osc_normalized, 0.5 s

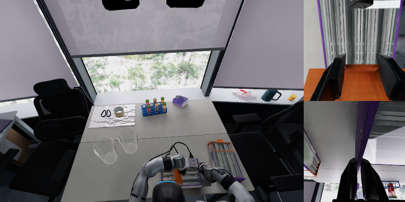R 257 -240 82, 46 0 -89, -1 100 -1, 5. L 231 -128 120, 0 -26 -97, -100 1 0, 40. Camera -48 46 1020, 69 -1 -72, -4 -100 -3

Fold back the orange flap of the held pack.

[0.000, 0.000, 0.000, 0.000, 0.000, 0.000, 1.00, 0.000, -0.015, -0.019, -0.016, -0.003, 0.007, 0.14]
